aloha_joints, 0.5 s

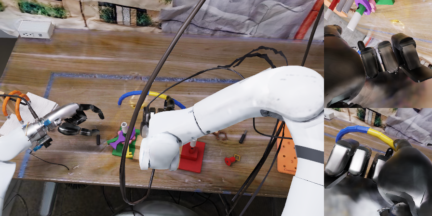R joints 62 -14 -120 -125 -62 49 57, 511 -12 290, 99 -14 0, -5 -38 92, 9, tips 3 -151 239, 2 -169 239, 9 -146 145, 33 -145 138, 48 -147 128. L joints 64 38 -8 -87 -6 -32 -45, 468 215 175, -11 -86 -49, 99 -13 1, 42, tips -40 144 233, -39 195 233, -13 155 133, 7 158 128, 24 168 121. Camera -8 -32 1105, 51 4 -86, 8 -100 0
[1.123, 0.665, -0.138, -1.519, -0.110, -0.557, -0.787, 0.44, -0.040, 0.144, 0.233, -0.039, 0.195, 0.233, -0.013, 0.155, 0.133, 0.007, 0.158, 0.128, 0.024, 0.168, 0.121, 1.088, -0.244, -2.099, -2.177, -1.075, 0.857, 0.987, 0.09, 0.003, -0.151, 0.239, 0.002, -0.169, 0.239, 0.009, -0.146, 0.145, 0.033, -0.145, 0.138, 0.048, -0.147, 0.128]

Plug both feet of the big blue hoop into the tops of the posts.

[1.123, 0.665, -0.138, -1.519, -0.110, -0.557, -0.787, 0.47, -0.039, 0.145, 0.233, -0.038, 0.195, 0.233, -0.013, 0.155, 0.133, 0.007, 0.158, 0.128, 0.024, 0.168, 0.121, 1.170, -0.147, -2.059, -2.166, -0.896, 0.936, 1.003, 0.00, 0.003, -0.151, 0.239, 0.002, -0.169, 0.239, 0.009, -0.146, 0.145, 0.033, -0.145, 0.138, 0.048, -0.147, 0.128]
